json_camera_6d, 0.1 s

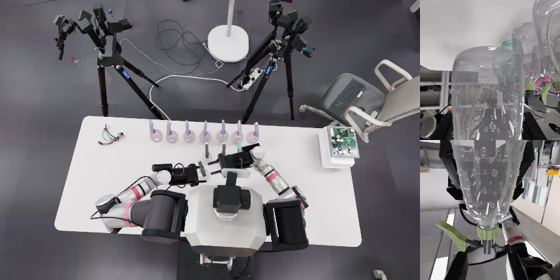R 8 143 1101, -96 25 -10, 27 91 -31, 38. L -39 187 1194, 84 1 55, -20 -93 32, 66. Camera 1386, 0 -32 -95
{"right": {"position": [0.008, 0.143, 1.101], "rotation": [-0.017, 0.328, 0.944, 0.266, 0.912, -0.312], "gripper": 0.038}, "left": {"position": [-0.039, 0.187, 1.194], "rotation": [-0.509, 0.376, 0.775, -0.198, -0.927, 0.320], "gripper": 0.066}}

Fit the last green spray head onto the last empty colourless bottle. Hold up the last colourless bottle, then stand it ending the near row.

{"right": {"position": [0.014, 0.140, 1.097], "rotation": [-0.019, 0.328, 0.944, 0.266, 0.912, -0.312], "gripper": 0.038}, "left": {"position": [-0.039, 0.187, 1.194], "rotation": [-0.508, 0.376, 0.775, -0.198, -0.927, 0.319], "gripper": 0.025}}
